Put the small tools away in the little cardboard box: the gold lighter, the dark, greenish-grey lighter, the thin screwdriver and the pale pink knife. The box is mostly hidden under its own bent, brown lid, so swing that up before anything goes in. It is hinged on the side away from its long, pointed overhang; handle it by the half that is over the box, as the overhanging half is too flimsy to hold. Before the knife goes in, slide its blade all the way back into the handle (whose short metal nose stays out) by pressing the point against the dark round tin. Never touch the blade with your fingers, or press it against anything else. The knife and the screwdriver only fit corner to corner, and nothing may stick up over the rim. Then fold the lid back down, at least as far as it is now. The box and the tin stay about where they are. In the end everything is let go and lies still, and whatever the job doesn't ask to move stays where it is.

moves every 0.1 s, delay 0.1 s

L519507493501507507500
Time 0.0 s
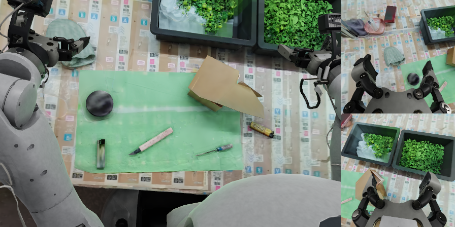C577 R607663332485561578599503516121e621655210 L462660329520560577596501474121e478651211

L538513485501513514500
L555520478503518518500
L562522475506520521500e496491451
L565525472508521520487e486485447
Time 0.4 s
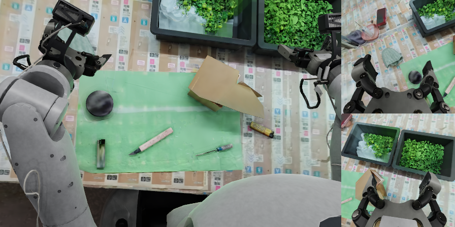C577 R607663332485561578599503516121e621655210 L479665323521560577586526456121e478649201

L567526471510523519487
L566526471513522516470
L566525470515522515476
L566528469516522513464
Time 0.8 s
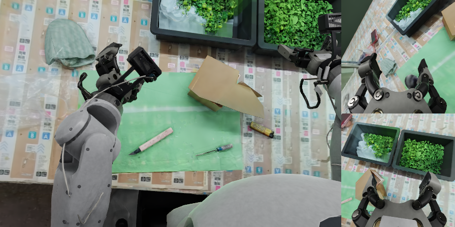C577 R607663332485561578599503516121e621655210 L508674312533547582555561444083e470642185

L567528469517523510476
L566528469518523507465
L565527470520522505476
L563526473521522502468
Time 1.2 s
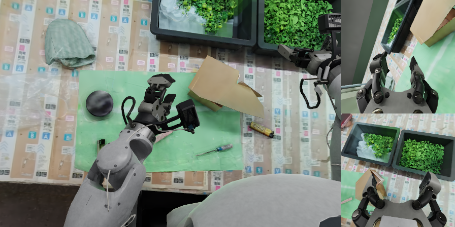C577 R607663332485561578599503516121e621655210 L535683300555524580532582453040e465641185

L562526476520522500479
L550522488514515499489
L539517497508510498500
L521507501504505499500
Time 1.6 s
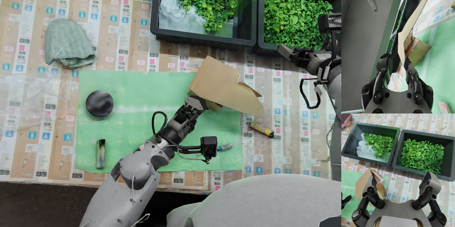C577 R607663332485561578599503516121e621655210 L553690295570509571525590463024e468645191

L506503501
hold
hold
L508502509
L516503516
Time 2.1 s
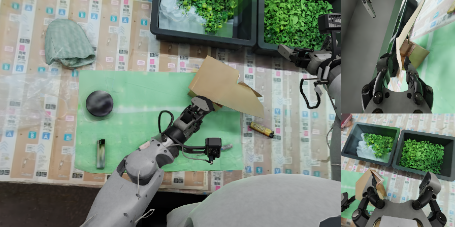C577 R607663332485561578599503516121e621655210 L555692296571509570524590463024e471647195

L519501518501500499492
L517501517501500500492
L507497511499497495488
L499492506497494489492
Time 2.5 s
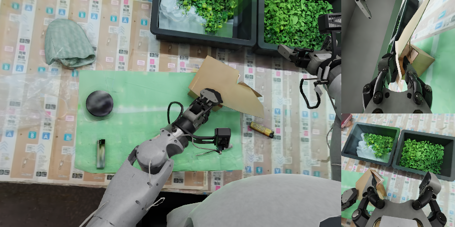C577 R607663332485561578599503516121e621655210 L561691303570506571528589464014e477649199

L493491503494491484495
L491489504493488480500
L489488505491489479491
L488489505488492478492
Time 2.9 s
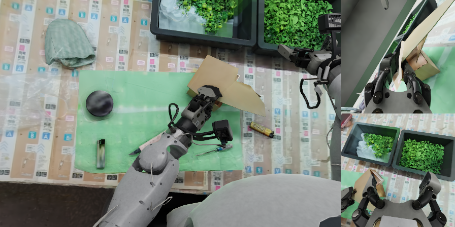C577 R607663332485561578599503516121e621655210 L558686305560497580556574462003e481649196

L485488508487496478500
L483489508487499478500
L481491509487500478500
L480493509486500478498
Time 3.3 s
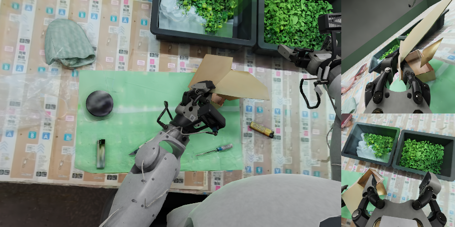C577 R607663332485561578599503516121e621655210 L552681309556493583577542451003e483649194

L480496510486500478498
L479497510486499478498
L479500510486499478498
L479502510486499478498
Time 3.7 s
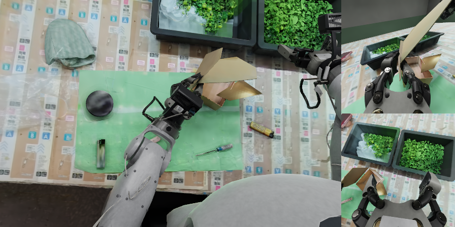C577 R607663332485561578599503516121e621655210 L545679313554492584584503446003e484649194

L480505511487499478498
L480507512487500478498e500502507
L483507510488500482498e500502506
L486507508491500487498
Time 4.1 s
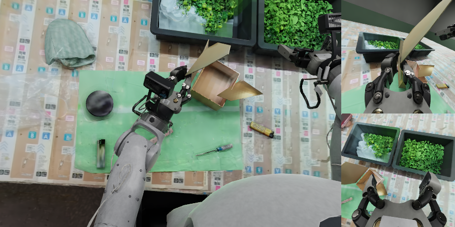C577 R607663332485561578599503516121e621655210 L537681317552491585578464449003e485649195

L492505504495499493498
L497504502
L499502500
L499502500
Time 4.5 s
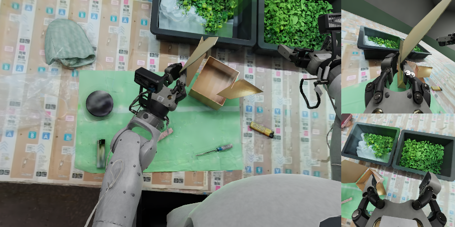C577 R607663332485561578599503516121e621655210 L536681318551491586577460450003e485649196

L499502500
L499502500
L499502500
L499502499
L500502499
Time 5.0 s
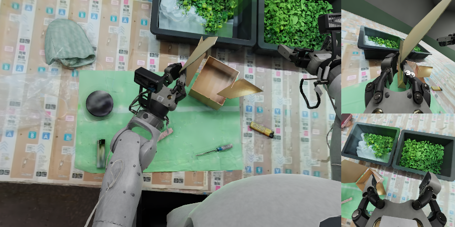C577 R607663332485561578599503516121e621655210 L536681318551492586577460451003e485649196

hold
hold
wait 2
L499503498499501497498
L499504497499501494498
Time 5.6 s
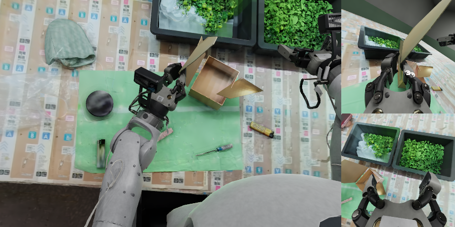C577 R607663332485561578599503516121e621655210 L535682318551490586576457450003e485649196

L497504500498500494498
L497505502497500495498
L499504501
L500502500
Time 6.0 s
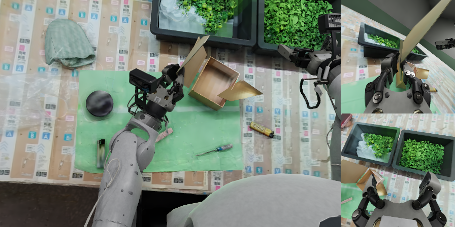C577 R607663332485561578599503516121e621655210 L534682318550489586573452452003e485650197

L501502500
L501502500
L501502500
L501502500
L501502500
L501502500
L501502500
L501502500
L501502500
L501502500
L501502500
R492508486495490499500 L501502500500500500522
R484516473490480497500 L501502500500500500522
R483521463487475493500 L492500484499501500515
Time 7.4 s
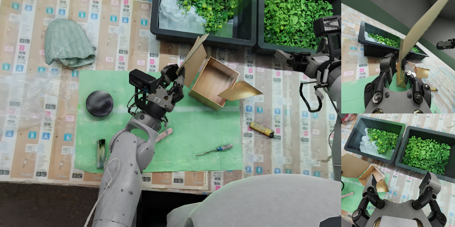C577 R603667326475566570595504531121e625654210 L534684318550491586573452452021e484649195

R479523458486471491500 L483499469499502501500
R477524456486469490488e546485508 L481506467488508508500
R478525457487469488488e549482515 L487507473479515514500
R481527457489468485474 L489500477480517517500
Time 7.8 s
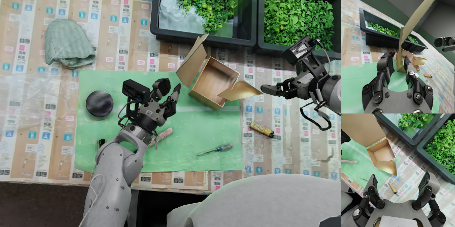C577 R592676308460582540573503568111e638650213 L529688305561513578572451452023e476645188

R479525457490468485480 L490502477481517519500
R477524457491469484470e531481531 L492502477482517520505
R476524458493468484480e538472544 L492502478484517521505
R481526457496467482470 L493503480486518523508
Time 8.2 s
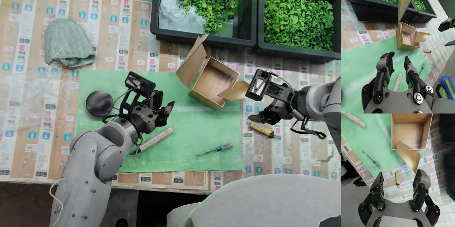C577 R581688287470595508530502596071e651642227 L524693292566559547574460446028e463642189

R482525459498468481479 L495503481487518524505
R479523459500468482474e503473564 L496502481488518524508e488505531
R481522462502468482483 L497502481490518524505e492506536
R485518471503474486491 L497503483492518525508
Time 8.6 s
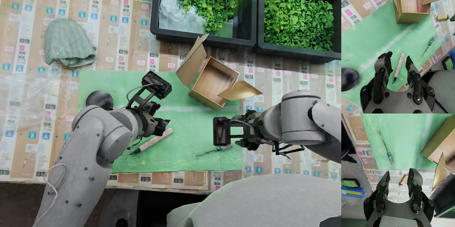C577 R573697271490600498491501600042e653634246 L521697283550584520572473436036e457642200

R486513479504480489500 L496505481493518526505
R492507490503489494500e484485533 L497505482495518526506
R497501499501496498500 L499505483496518526500e462473584
R501499504 L496504487498516522500e459457597
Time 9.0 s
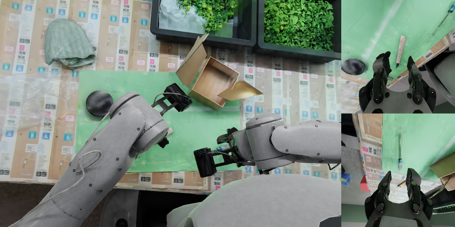C577 R569701265500600500474500596041e647628260 L521700273518598501562489422044e453640219

Re500487512 L488505490500514521500e475453591
Re500488512 L490503498502509512500e491471551
R502500503 L497500505502505503500
R500501500 L501499503
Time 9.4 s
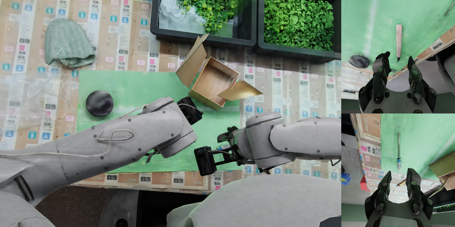C577 R570700266500600501473499596041e647626263 L517701270500600500553500415044e445629243

L502499502
L502499502
L502499502
L502499501
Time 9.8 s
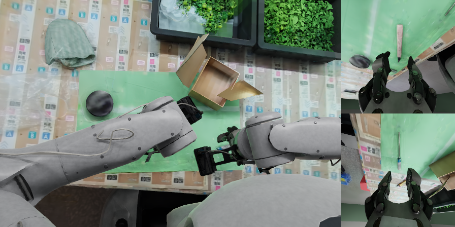C577 R570701266500600500474500596041e647626263 L517701271500600500553500415044e445629243

hold
hold
hold
R500515500 L501515500
R500530500 L501530500
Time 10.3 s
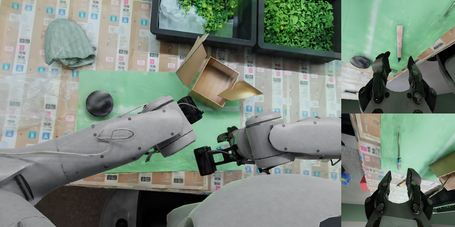C577 R569704266500600501474499597041e646626263 L518704271501600501552500415044e445629243

R502531497 L498532497
R502525496e495499505 L498526497e504499506
R501518498e495495508 L499518498e502496510
R502512502 L498512501
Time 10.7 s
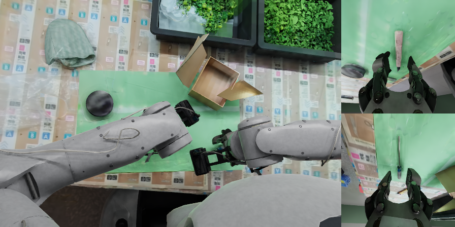C577 R570714265500600500474500597041e644627264 L518714271501600500552499415044e447630244

R500506501501499500483 L499506501500499501460
R500502500500499500483 L499503500500499501460
R500501498500500500475e498493507 L499501500500500500470e499494508
R500501499500500500483e498492508 L499501500500500500485e498492510
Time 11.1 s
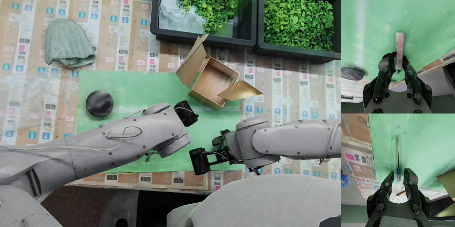C577 R570715265500600500474500597015e644626265 L518715271501600500553500415015e447629245

R501500501500499500482 L499501500500500501485
R500500501500500500489 L499501500500500501485
R500501500500500500490
R500500500500500500490e498495505
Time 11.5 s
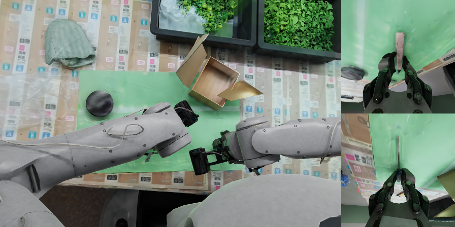C577 R570715266500600500473500596011e643625266 L518715271500600500553500415015e447628247

Re499495505
hold
hold
hold
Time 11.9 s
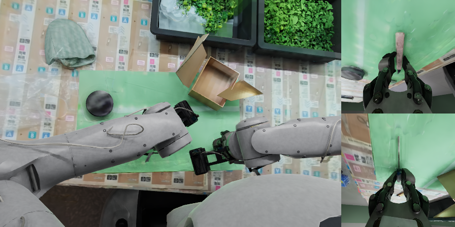C577 R570715266500600500473500596011e643623268 L518715271500600500553500415015e444626245

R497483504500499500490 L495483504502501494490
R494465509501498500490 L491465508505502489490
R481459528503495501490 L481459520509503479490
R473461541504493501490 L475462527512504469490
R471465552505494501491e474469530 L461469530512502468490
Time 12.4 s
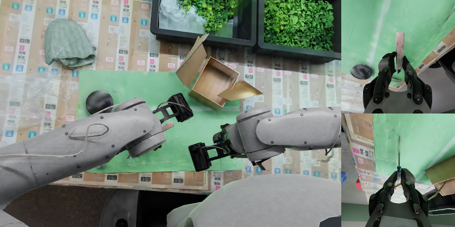C577 R564701274500600502467499594000e640617273 L513700278533594511546494411015e431614237

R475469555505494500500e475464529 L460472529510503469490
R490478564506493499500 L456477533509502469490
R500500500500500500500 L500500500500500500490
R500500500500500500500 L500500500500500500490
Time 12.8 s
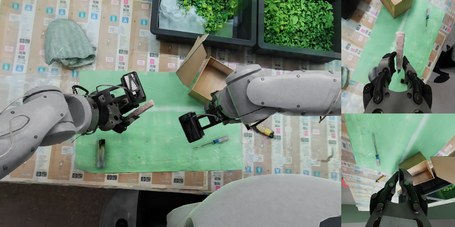C577 R558693290500600507463493593000e633609280 L499695288557580519542491410015e421599226

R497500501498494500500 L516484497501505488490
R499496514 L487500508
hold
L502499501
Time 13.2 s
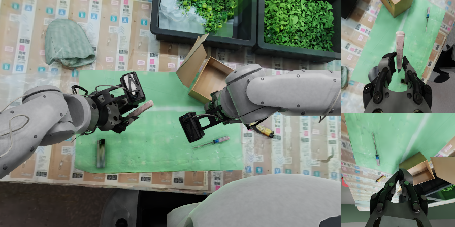C577 R558693290500600505458495591000e634609280 L503691287566573516537487408015e421599227

L501499501
hold
R507505485499504500527 L488495511
R514511470498507500527 L476492521501500499490
R521519459496507500532 L469490529505500487490
R522522458496508500517e516505491 L471490528508501475490
R517531467497506499509e507506494 L468496525506501474490
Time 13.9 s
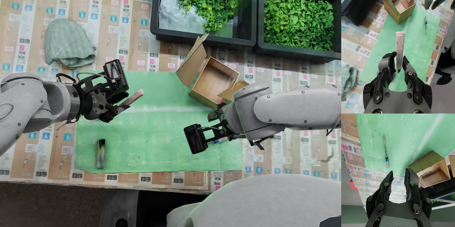C577 R564700276499600502470498595038e638613277 L493686296583552518529485406015e423602229

R512537480 L471497522505501474490
R506533490 L476498520505500480490
R503526494 L481500515503500484490
R501518498 L491500510502500492490
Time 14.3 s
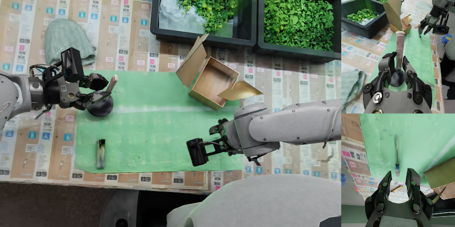C577 R566711273500600502471498596039e638616275 L485684302595526518523483404015e427610233

R502514498 L497502505
R501508498499500500484 Le499494507
R501504498499500500484 Le499493508
R501502499500500500475
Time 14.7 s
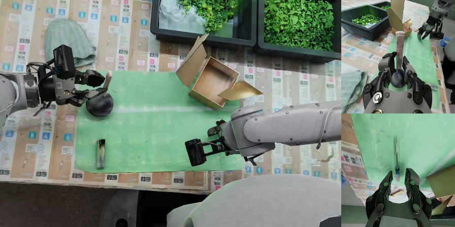C577 R566714272499600501471499596022e637617275 L485684303595525519523484404015e429612237

R501502499500500500483
R501502498500500500482
R502502498499500500489
R502502498499500500490e498497503
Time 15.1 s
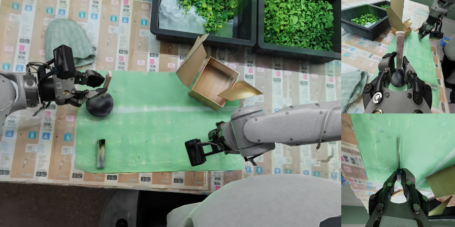C577 R566714272499600501471499596010e637617275 L485685303595525518523484404015e429611237

R502502498500501499490e498497503 Le499494505
R502502498 Le499495505
R502502498
R502502498
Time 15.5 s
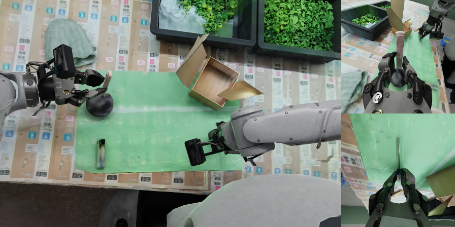C577 R566714272499600502472498596010e637617275 L485684304595525519523484404015e428610238

R502502498
R502502498
R502502498
R502502498
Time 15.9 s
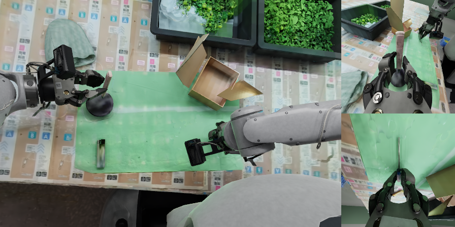C577 R566714272499600502472498596010e637617275 L485684303595525519523484404015e428610238

R502502498
R502502498
R502502498
R502502498
R497482505500498500490 L497510497
R493462511501497500490 L495521495
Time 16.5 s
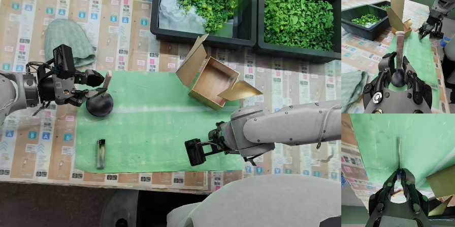C577 R566710272500600500470500595010e636614277 L483686303595525519523485404015e430612239

R478452533504495501490 L497522493
R469454547505492501490 L499516494
R474462561506492501490 L498512496
R485470568506493500490 L498514495
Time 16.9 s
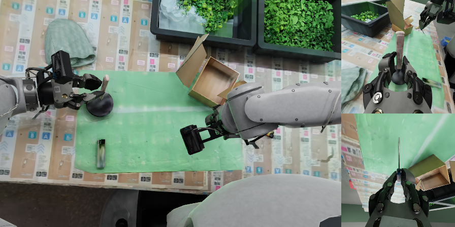C577 R558696287500600504461496592010e633607281 L482691302595524519523484404015e432615241

R504485571506494500490 L499512495
R516496570505493501490 L499510495e504501507
R524503556504496500490 L500508496e502499507
R523505543503498499490 L500506496
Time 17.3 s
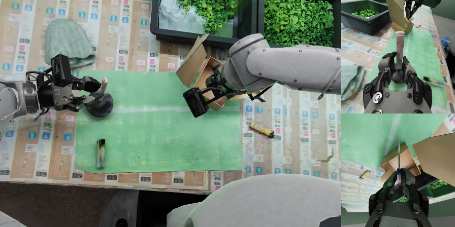C577 R563693315498599510451490587010e632602283 L482694302595524520524484404015e433616242

R513504521 L501504497
R505500508 L501504497
L501504497
L501504497
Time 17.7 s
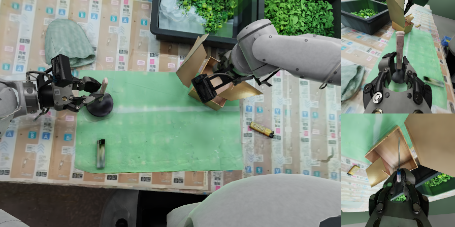C577 R565694318499599511451490586010e633601283 L482694302595524520524484404015e433616243

L501504497
L501504497
L500504497
L500504497
L501504497
L501503497
L500503497
L500504497
L500504497
R500512499 L500503497
